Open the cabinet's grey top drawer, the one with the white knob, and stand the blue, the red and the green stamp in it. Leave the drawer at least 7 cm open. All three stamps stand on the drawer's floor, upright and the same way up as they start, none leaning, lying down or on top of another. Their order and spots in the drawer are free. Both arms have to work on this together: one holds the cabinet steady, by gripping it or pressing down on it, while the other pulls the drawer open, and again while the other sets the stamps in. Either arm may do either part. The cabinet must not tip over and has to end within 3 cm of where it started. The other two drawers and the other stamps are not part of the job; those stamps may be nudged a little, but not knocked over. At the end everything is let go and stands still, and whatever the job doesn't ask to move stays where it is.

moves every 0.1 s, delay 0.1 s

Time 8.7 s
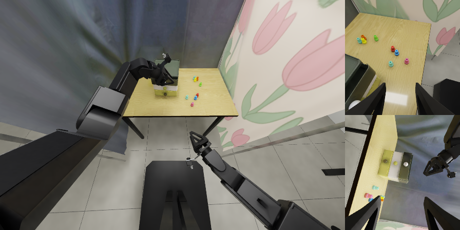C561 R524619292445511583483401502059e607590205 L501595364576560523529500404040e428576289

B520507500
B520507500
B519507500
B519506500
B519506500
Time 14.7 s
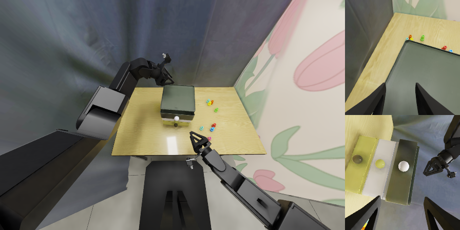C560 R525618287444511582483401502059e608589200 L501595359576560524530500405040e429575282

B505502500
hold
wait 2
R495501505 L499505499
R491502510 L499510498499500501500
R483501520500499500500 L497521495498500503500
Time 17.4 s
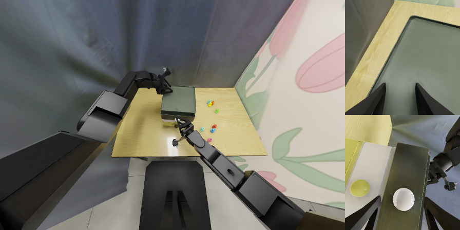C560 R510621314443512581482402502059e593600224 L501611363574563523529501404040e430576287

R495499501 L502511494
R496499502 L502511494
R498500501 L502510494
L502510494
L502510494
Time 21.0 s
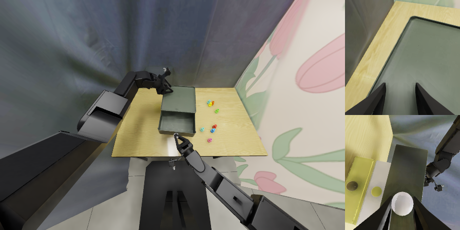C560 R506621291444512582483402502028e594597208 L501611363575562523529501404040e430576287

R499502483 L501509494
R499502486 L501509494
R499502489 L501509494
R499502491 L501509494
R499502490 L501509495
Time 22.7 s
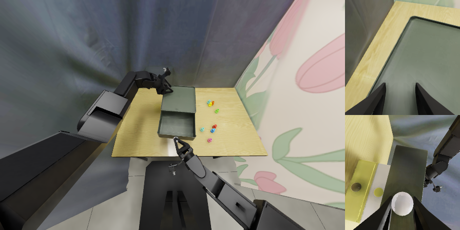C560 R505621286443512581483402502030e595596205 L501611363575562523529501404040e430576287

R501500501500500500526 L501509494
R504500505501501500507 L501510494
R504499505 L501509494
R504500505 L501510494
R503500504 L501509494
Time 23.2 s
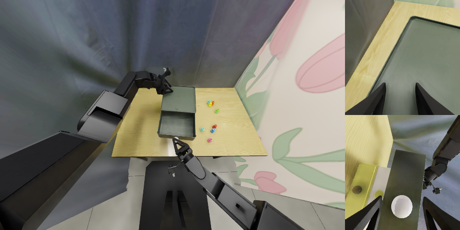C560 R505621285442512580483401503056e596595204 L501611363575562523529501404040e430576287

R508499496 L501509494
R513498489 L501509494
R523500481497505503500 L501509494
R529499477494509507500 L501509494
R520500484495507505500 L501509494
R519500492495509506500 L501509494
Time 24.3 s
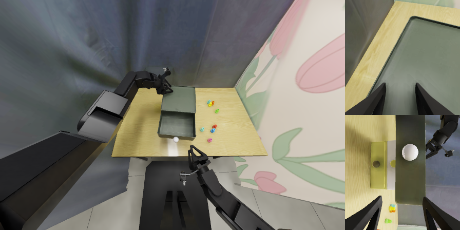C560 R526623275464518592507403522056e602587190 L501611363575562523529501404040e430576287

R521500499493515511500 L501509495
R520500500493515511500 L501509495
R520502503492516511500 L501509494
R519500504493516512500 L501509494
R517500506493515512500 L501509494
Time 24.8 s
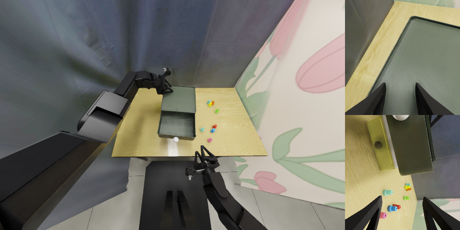C560 R538625276487529595534412532056e599585183 L501611363575562523529501404040e430576287

R518502507492515511500 L501509494
R517502509493516511500 L501509494
R516502510493516511500 L501509494
R515503512493515511500 L501509494
R516501515494515511500 L501509494
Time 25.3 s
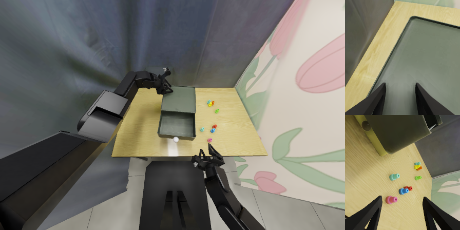C560 R547629279504544590559426533056e594587181 L501611363575562523529501404040e430576287

R515501519494516511500 L501509494
R514499523495516511500 L501509494
R513499524495516511500 L501509494
R514500524495515511500 L501509494
R513501524495515512500 L501509494
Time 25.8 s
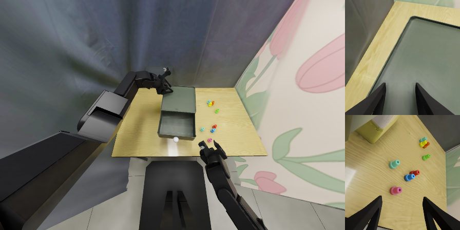C560 R555633286518559578579444525056e588591184 L501611363575562523529501404040e430576287

R514501524495516511500 L501509495
R512501524495516510500 L501509494
R512503524495515511500 L501509494
R513505523494515511500 L501509494
R515507522493516510500 L501509494
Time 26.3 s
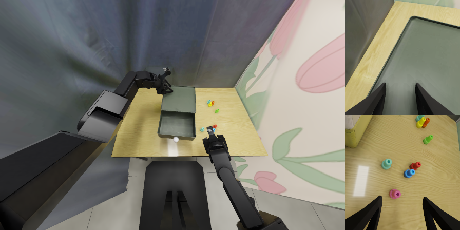C560 R562636295524573564592462509056e581597193 L501611363575562523529501404040e430576287

R512508522493516511500 L501509495
R512508522493515511500 L501509494
R513508521493515511500 L501509494
R513508521493516511500 L501509494
R511508521493516511500 L501509495
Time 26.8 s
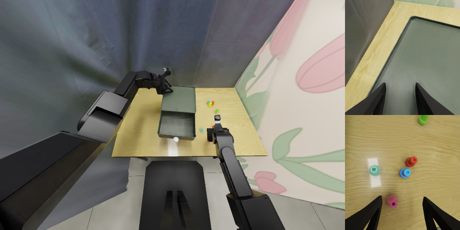C560 R569640304524586545597480488056e575603206 L501611363575562523529501404040e430576287

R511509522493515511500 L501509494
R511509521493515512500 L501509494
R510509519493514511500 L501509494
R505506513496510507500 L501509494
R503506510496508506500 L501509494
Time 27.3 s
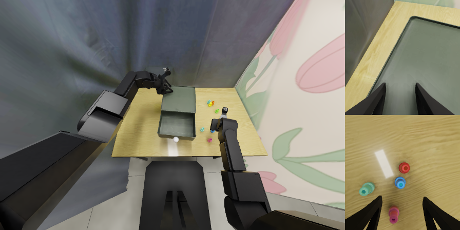C560 R575642312518593530594492468056e571606220 L501611363575562523529501404040e430576287

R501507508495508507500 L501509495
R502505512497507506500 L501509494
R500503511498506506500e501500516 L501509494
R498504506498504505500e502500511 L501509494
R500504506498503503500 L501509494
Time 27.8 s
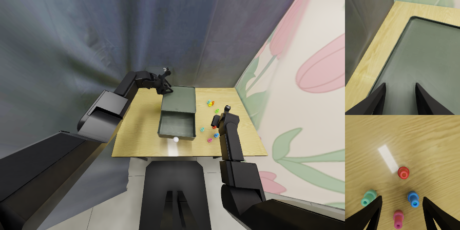C560 R576645315513596523591498459056e571606226 L501611363575562523529501404040e430576287

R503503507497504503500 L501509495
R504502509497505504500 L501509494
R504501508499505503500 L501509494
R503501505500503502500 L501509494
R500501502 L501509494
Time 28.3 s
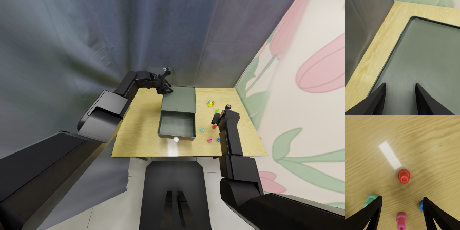C560 R577646317510598519589500454056e571606231 L501611363575562523529501404040e430576287

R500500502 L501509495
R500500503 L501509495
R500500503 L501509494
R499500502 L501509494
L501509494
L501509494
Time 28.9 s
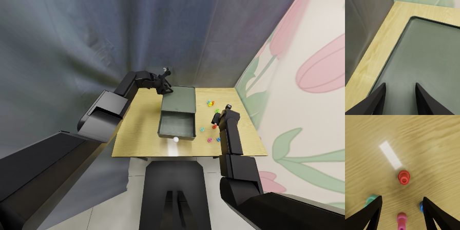C560 R578646317509598519588500453056e571606231 L501611363575562523529501404040e430576287

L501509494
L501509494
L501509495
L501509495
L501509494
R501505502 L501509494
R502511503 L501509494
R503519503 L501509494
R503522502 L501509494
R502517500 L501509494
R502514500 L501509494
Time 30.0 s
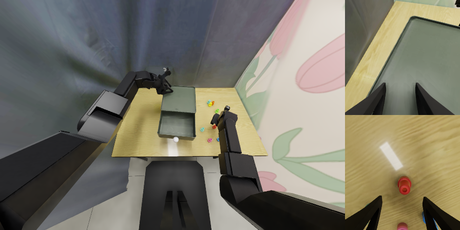C560 R579653319509598518588501452056e571606233 L501611363575562523529501404040e430576287

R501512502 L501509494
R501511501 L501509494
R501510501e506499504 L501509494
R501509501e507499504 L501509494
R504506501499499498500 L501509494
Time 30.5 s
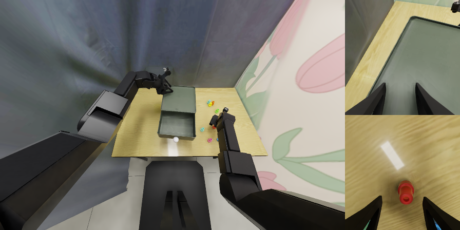C560 R579658320508598519587502451056e571605234 L501611363575562523529501404040e430576287

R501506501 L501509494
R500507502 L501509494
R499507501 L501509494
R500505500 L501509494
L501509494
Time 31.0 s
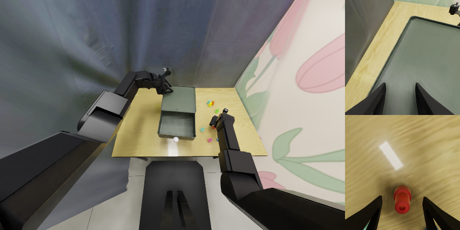C560 R580660320509598518587501451056e572605235 L501611363575562523529501404040e430576287

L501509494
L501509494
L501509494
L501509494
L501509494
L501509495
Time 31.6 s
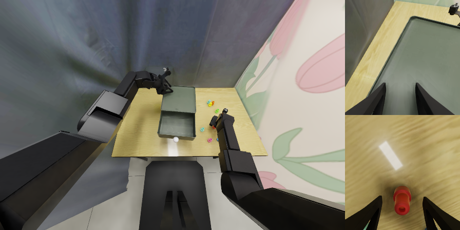C560 R580661320509598518588501452056e572605235 L501611363575562523529501404040e430576287

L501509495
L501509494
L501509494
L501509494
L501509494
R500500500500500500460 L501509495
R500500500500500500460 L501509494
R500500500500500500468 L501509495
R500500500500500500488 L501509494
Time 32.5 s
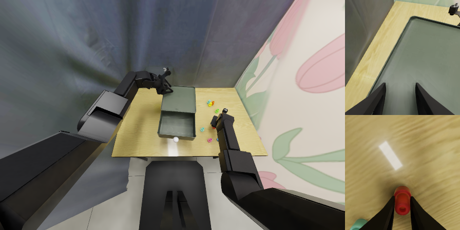C560 R580661320509598518588501452019e572605235 L501611363575562523529501404040e430576287

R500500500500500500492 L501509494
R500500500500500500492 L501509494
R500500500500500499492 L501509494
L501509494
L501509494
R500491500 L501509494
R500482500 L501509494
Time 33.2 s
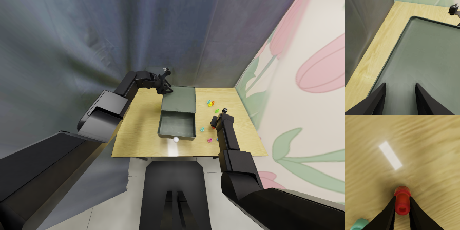C560 R580660320509598517588500452018e573605235 L501611363575562523529501404040e430576287

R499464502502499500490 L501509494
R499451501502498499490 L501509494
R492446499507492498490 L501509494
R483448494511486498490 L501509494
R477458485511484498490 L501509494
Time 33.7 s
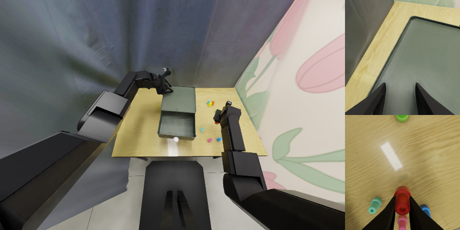C560 R576638321508597524593502462018e575605233 L501611363575562523529501404040e430576287

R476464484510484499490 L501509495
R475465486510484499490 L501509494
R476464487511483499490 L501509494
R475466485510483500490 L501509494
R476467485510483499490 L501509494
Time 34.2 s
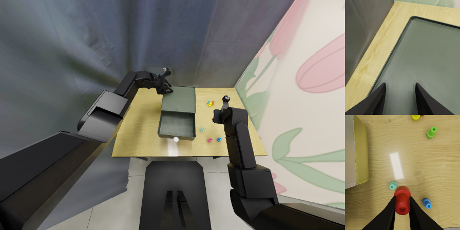C560 R565622316500591541599504489018e579604224 L501611363575562523529501404040e430576287

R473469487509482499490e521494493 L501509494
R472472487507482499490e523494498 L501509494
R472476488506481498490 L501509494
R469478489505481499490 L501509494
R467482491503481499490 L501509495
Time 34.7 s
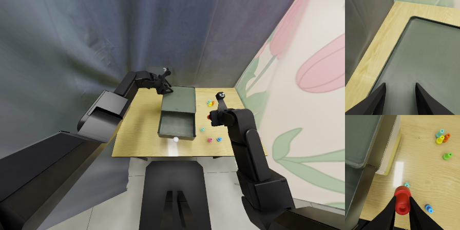C560 R551608312487585550597502523018e588602224 L501611363575562523529501404040e430576287

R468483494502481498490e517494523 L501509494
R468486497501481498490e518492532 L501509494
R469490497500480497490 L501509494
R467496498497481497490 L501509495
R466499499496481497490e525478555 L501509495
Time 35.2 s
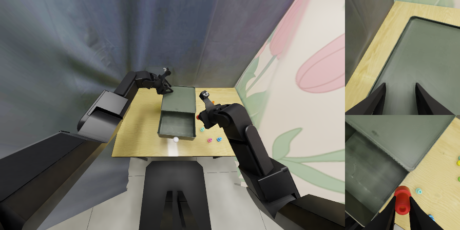C560 R532601308470586541582500558018e595597239 L501611363575562523529501404040e430576287

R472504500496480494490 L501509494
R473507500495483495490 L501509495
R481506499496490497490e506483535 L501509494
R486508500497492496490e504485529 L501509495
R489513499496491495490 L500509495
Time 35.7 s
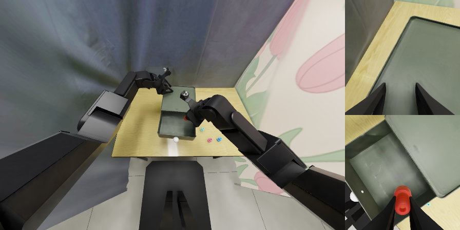C560 R520602308467590529565499576018e601589259 L501611363575562523529501404040e430576287

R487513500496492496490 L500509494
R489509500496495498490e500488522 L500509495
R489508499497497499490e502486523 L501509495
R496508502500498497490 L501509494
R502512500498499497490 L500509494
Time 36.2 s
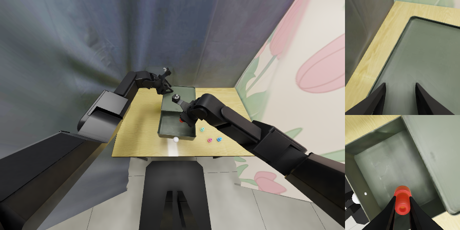C560 R516606307470593521556500583018e601582270 L501611363575562523529501404040e430576287

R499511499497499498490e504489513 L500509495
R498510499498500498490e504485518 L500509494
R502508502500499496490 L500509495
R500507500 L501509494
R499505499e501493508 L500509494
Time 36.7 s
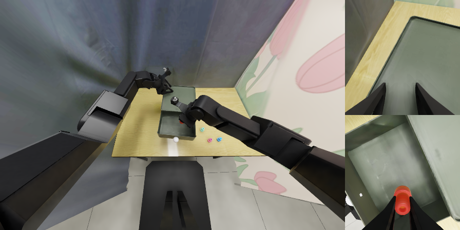C560 R516610307473595518555500584018e603578275 L501611363575562523529501404040e430576287

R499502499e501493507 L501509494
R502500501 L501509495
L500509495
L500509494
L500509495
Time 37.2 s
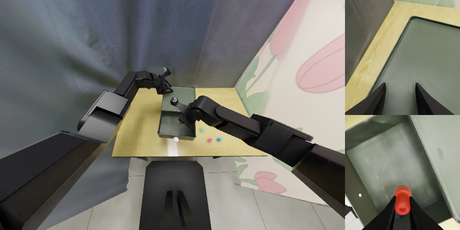C560 R515611307473595518555500584018e603576277 L501611363575562523529501404040e430576287

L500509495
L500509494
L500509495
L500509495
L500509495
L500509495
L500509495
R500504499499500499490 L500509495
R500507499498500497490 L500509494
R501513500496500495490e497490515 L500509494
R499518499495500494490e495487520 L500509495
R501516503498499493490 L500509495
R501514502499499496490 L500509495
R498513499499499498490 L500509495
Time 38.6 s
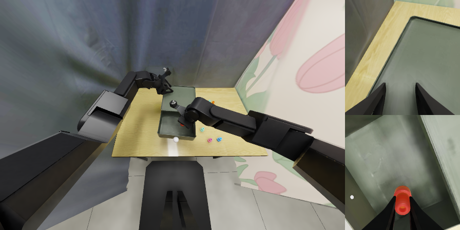C560 R517617307481597513556500583018e602573282 L501611363575562523529501404040e430576287

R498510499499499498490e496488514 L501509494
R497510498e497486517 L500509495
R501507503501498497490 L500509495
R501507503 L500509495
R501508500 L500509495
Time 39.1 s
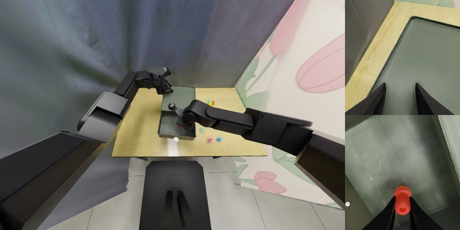C560 R516621307482598511555501584018e601570285 L501611363575562523529501404040e430576287

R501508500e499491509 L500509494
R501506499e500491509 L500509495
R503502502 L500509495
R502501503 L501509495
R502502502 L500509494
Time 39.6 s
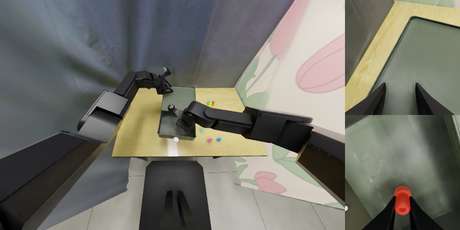C560 R515623306482598510554501584018e600568287 L501611363575562523529501404040e430576287

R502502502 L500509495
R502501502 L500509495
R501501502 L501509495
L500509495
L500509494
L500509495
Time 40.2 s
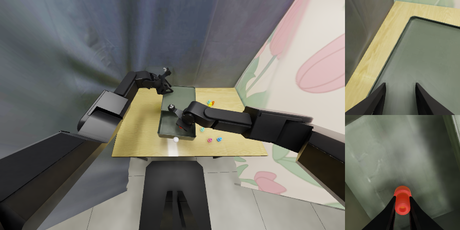C560 R515623306483598511554501584018e600568287 L501611363575562523529501404040e430576287

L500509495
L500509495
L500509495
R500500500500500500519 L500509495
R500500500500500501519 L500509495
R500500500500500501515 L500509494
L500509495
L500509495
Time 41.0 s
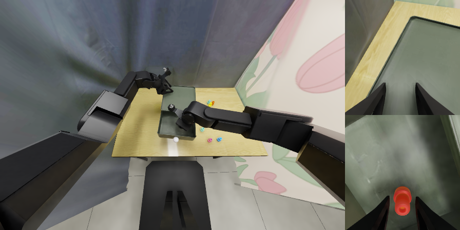C560 R515623307482598511554501584035e600568288 L501611363575562523529501404040e430576287

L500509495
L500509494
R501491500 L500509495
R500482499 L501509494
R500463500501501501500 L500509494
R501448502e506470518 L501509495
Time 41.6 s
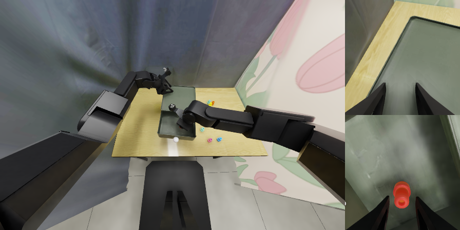C560 R517620306485598510555500583036e601566288 L501611363575562523529501404040e430576287

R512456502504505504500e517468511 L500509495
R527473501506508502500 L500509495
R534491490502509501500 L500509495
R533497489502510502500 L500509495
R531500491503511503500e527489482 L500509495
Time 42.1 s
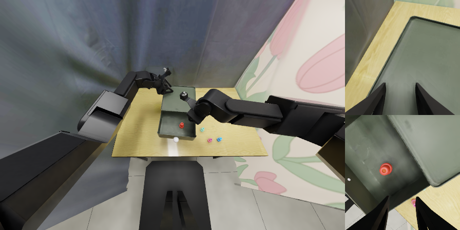C560 R530605308484597519569497572036e612555287 L502611363575562523529501404040e430576288

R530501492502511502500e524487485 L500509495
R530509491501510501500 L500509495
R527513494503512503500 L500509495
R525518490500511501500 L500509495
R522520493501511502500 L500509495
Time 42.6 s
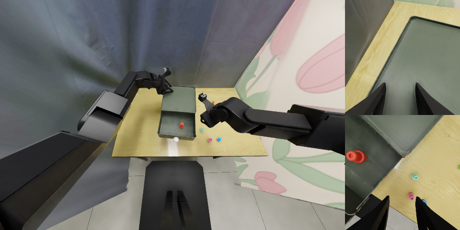C560 R546610306487596527584496554036e623554277 L502611363575562523529501404040e430576288

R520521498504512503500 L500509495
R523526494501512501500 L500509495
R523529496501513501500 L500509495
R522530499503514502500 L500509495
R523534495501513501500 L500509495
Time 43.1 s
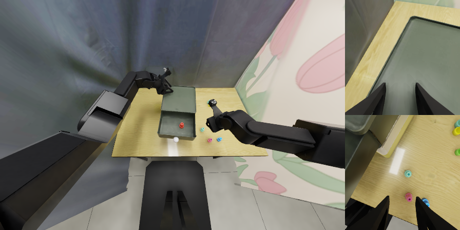C560 R554619307488592537593497537036e628558267 L502611363575562523529501404040e430576288

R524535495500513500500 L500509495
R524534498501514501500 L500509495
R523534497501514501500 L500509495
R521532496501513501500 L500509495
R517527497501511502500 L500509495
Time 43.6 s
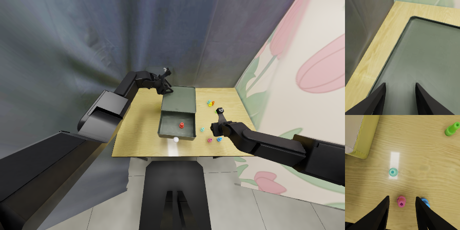C560 R567635306496590544599498513036e629565256 L502611363575562523529501404040e430576288

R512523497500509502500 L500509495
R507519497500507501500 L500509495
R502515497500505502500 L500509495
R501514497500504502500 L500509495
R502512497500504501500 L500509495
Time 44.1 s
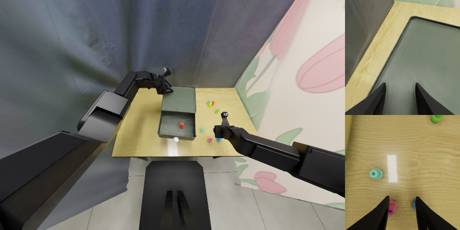C560 R573642306500589546600499502036e629568251 L502611363575562523529501404040e430576288

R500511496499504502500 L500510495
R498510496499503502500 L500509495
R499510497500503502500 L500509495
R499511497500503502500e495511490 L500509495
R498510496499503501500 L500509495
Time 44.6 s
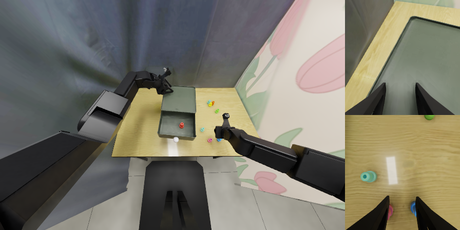C560 R575645307502588547600500497036e628570248 L502611363575562523529501404040e430576288

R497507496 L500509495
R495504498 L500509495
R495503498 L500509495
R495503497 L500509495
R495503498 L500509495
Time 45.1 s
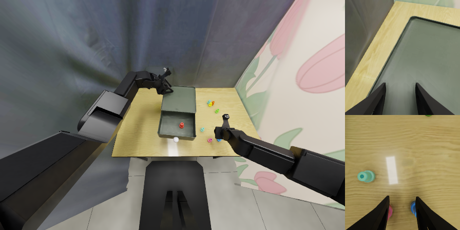C560 R575647306502588547600500495036e627571247 L502611363575562523529501404040e430576288

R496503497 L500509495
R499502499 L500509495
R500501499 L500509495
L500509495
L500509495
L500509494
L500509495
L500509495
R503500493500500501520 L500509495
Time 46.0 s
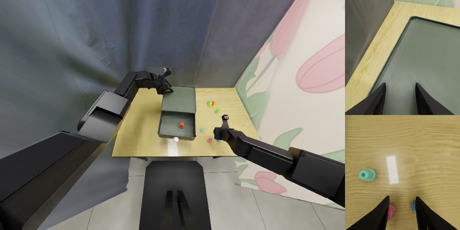C560 R574647306502589546600500495036e627572246 L502611363575562523529501404040e430576288

R507500486500499501520 L500509495
R513500478499499500511 L500509495
R516497478 L500509495
R515497482 L500509494
R509497485 L500509495
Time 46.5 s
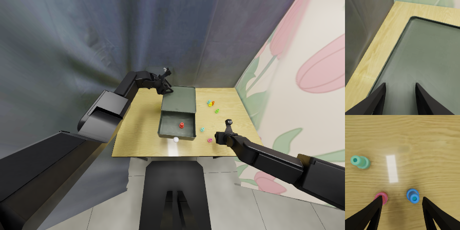C560 R578648297502589546600501495055e630570240 L502611363575562523529501404040e430576288

R507497490 L500509495
R507497492 L500509495
R507497493 L500509495
R507498492 L500509495
R507498492 L500509495
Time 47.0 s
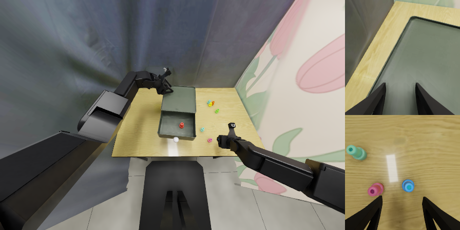C560 R580648293501589546600501495055e632568237 L502611363575562523529501404040e430576288

R507498493 L500509495
R507498492 L500509495
R506498494 L500509494
R504497498 L500509495
R503497500 L500509495
